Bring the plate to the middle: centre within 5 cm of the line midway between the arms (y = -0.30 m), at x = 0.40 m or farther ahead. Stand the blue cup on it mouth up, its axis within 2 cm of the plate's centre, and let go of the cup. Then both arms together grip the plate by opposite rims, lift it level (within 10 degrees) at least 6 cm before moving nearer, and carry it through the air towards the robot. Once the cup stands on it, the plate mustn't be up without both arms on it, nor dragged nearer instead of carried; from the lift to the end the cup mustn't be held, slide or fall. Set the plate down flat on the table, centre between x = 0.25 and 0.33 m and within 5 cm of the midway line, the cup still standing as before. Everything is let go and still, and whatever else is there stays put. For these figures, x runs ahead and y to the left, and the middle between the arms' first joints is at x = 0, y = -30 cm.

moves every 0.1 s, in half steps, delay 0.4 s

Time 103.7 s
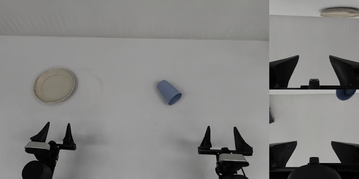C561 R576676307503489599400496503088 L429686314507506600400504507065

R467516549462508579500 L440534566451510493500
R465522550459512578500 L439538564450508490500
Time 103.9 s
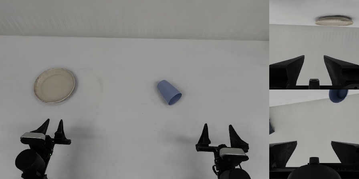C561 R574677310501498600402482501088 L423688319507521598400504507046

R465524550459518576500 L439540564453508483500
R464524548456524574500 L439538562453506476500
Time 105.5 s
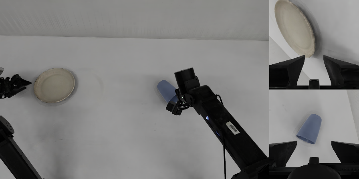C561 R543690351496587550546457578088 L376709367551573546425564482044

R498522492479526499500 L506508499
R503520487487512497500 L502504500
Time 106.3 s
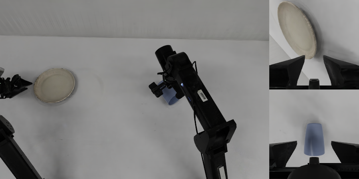C561 R536694360504597525581482555088 L377709367553572545427566482044

hold
hold
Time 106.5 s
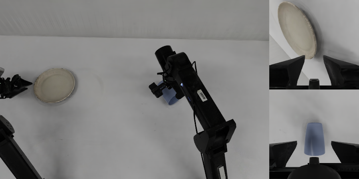C561 R536695360504597524581483555088 L377709367553572545427566482044

hold
hold
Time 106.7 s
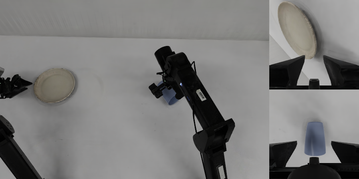C561 R536696360505597522581483556088 L377709367553572545427566482044

hold
L502504501
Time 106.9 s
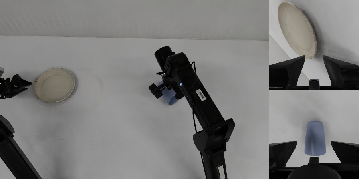C561 R536696360505597522582483555088 L377709367553572545427566482044

L503508503
L503512505
L503512505
L507516502
L509516502
L507512504
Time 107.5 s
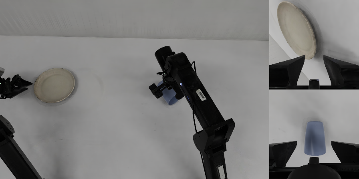C561 R536696360505597522582483555088 L377710367553572545427566482044

L506508507
L507508504
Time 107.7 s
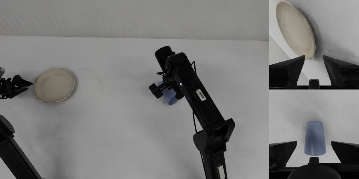C561 R536696360505597522582483555088 L378711367553572545427566482044

L507510502
L507508502
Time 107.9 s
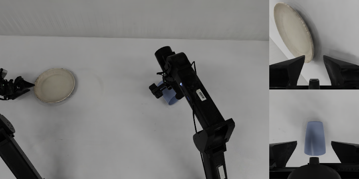C561 R536696360505597522582483555088 L379714367554572544427566482044

L507512502
L500500500500500500500
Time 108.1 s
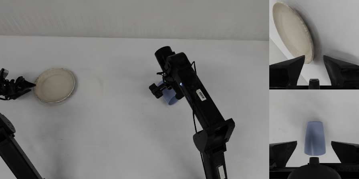C561 R536696360505597522582483555088 L379715368554572544427566482044

L500500500
hold
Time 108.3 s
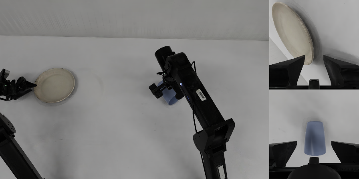C561 R536696360505597522582483555088 L380715368554571545427566483044

hold
hold
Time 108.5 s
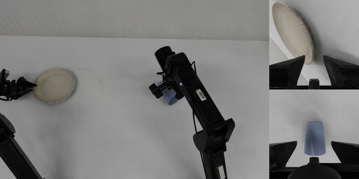C561 R536696360505597522582483555088 L380715368554571546427567483044

R508514498 L502504500500500502483
R514530497 L503504497500500502483
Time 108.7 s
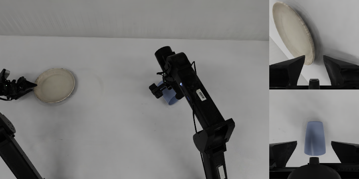C561 R536696360505597522582483555088 L381715368554571545427567483044

R512540507 L505504497499498502490
R504542516 L506500499
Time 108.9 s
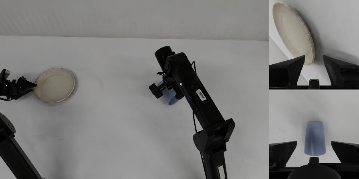C561 R536696360505597522582483555088 L381715368554571545428567483044

R498544517 L504500499
R498544517 L504500499
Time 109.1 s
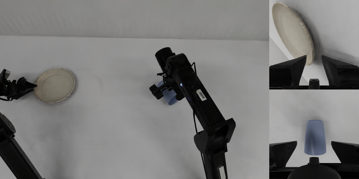C561 R538698359506598521582483555088 L381716368555571545428567483033

R498542517
R497542515
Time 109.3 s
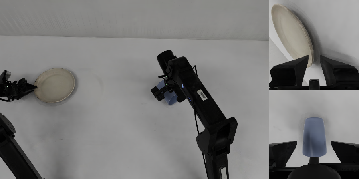C561 R539703359506598520582483555088 L381716367554571545427567482027

R496526509
R495510505
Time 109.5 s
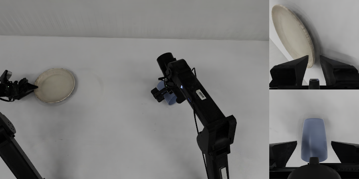C561 R539707360506598521582483555088 L382716367554571545427566483027

R497502503
hold
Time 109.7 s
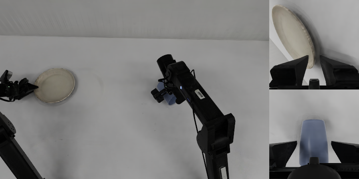C561 R540711361506597521582483554088 L383716367554571545427566483027

hold
hold
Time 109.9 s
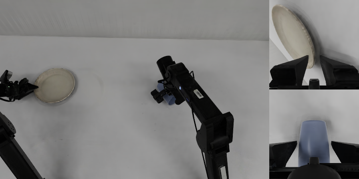C561 R540713362506597522582483554088 L382716367554571545427566482027

hold
hold
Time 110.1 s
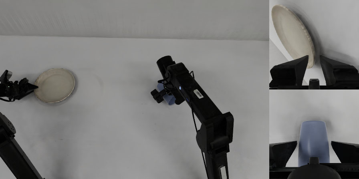C561 R539713362506597522582483554088 L382716367553571545427566482027

hold
R500500500500500500462 L500500500500500500473
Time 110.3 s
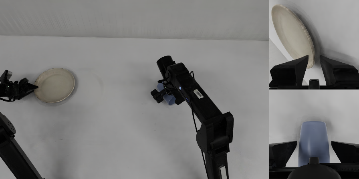C561 R539713362506597522582483555088 L382716367553572545427566482027

R500500500500500500462 L500500500500500500473
R500500500500500500476 L500502500500500500487
R500500500500500500479 L500502500500500500494
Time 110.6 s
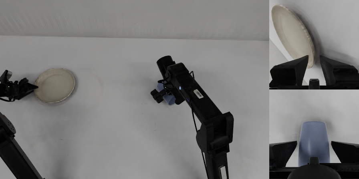C561 R539713362505597522582483555088 L382716367553572545427566482027

R500500500500500500479 L500500500500500500494
R500500500500500500479 L500500500500500500494
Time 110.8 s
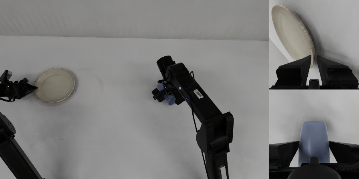C561 R539713362505597522582483555074 L382716367553572545427566482010

hold
hold
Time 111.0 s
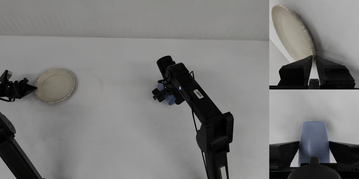C561 R539713362505597522582483555073 L382716367553572545427566482006

R500476500502492500490 L506482499499500496494
R500452500504486499490 L514464497501502494494
R494422499508468500490 L554460493501506494494
R489406498514452499490 L594462487501510494494
R480422495520436497490 L621474489499512496494
R474446494521428495490 L625486490500512498494
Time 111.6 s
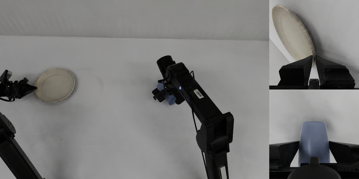C561 R539712362505597522580483557072 L383715367554572545427566482006

R464466496527424491490 L617492490500508502494
R461474499531422490490 L615492489502508501494
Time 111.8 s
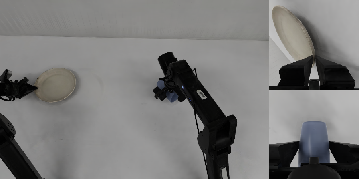C561 R538704362502597525574481565072 L387712365555572543428566482006

R459476502536422487490 L613492491504508501494
R460476504540422486490 L615492491504506499494
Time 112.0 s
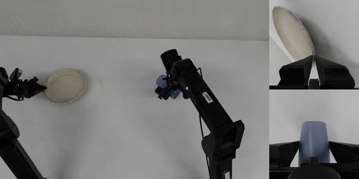C561 R537697361497595531559477577072 L400710364557572539427567485006

R458478504543424483490 L615492491504506499494
R458478504545424481490 L615490492504506499494
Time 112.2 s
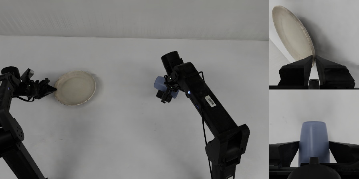C561 R534696360492593535539470587072 L412710362558573536426566487006

R456476507549426480490 L615492492503506497494
R456476507553426479490 L617492492503506497494
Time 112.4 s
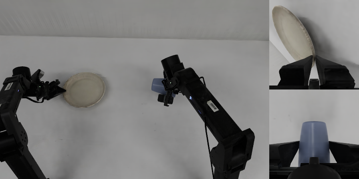C561 R531695359485590541515461591072 L423710360558574535425565489006

R456474507556428476490 L617492492505504495494
R456472505557432474490 L617490492507504494494
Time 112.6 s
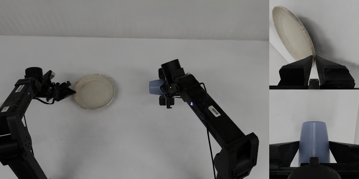C561 R528695358479586547492451587072 L435710358559574533424564491006

R456470505559434473490 L615490492506504492494
R458470506561436473490 L616490494506504492494
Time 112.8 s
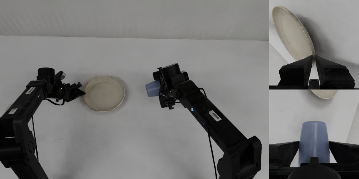C561 R524695357472581551469442575072 L446711356560574531424564494006

R458470506563440472490 L598502497505504495494
R458470504565444472490 L582514499505502497494
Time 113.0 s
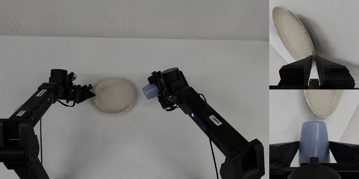C561 R521695356466576556449435557072 L458711354561574530424565496006

R460470504565448472490 L544528502
R462470505566452474490 L516532506502498501494
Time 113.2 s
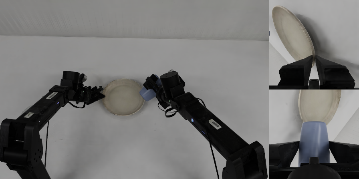C561 R517694355460570560434433534072 L469711353562572529425566498006

R462472505566456474490 L503516512
R462474503566458474490 L498504511
